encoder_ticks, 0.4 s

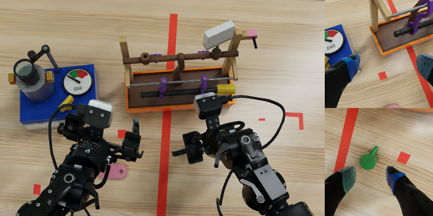R joints 11 24 -35 87 36 -8 -59, 278 -84 65, 29 26 -92, 34 -93 -15, 38. L joints 8 -31 33 106 -26 22 23, 299 93 137, 81 -22 -55, -25 -97 2, 77. Camera 54 -15 910, 33 2 -94, 6 -100 0
2170,2325,1649,3043,2454,1956,1374,38,2141,1693,2425,3249,1757,2298,2305,77

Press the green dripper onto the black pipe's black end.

2216,2320,1576,3041,2394,1982,1309,38,2141,1693,2425,3249,1757,2298,2305,78
